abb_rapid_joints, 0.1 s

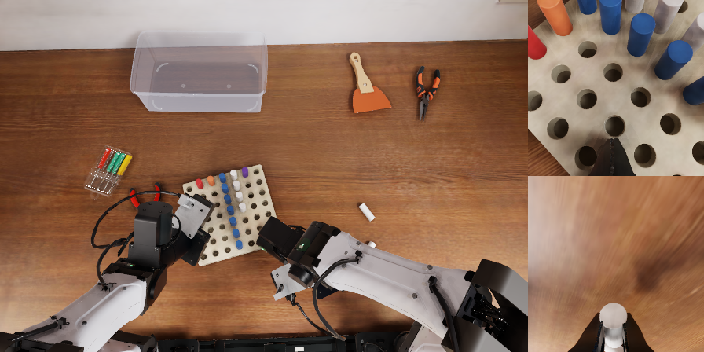R joints 53 93 47 -53 14 -59, 160 -106 42, 9 -27 -96, 93 37 -2, 12. L joints -12 76 14 12 14 17, 260 153 29, 54 -36 -76, -55 -84 1, 0. Camera 68 29 794, 37 -2 -93, -3 -100 1
T_ROB_R: MoveAbsJ [52.7,93.3,47.2,-53.3,14.0,-58.7], vmax, fine, tool0;
T_ROB_R: g_MoveTo 12.0;
T_ROB_L: MoveAbsJ [-12.1,76.0,14.2,11.6,13.6,16.7], vmax, fine, tool0;
T_ROB_L: g_MoveTo 0.0;

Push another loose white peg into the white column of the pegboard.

T_ROB_R: MoveAbsJ [43.3,90.3,52.4,-52.2,-0.3,-59.8], vmax, fine, tool0;
T_ROB_R: g_MoveTo 0.0;
T_ROB_L: MoveAbsJ [-11.9,77.0,13.5,11.1,13.0,17.0], vmax, fine, tool0;
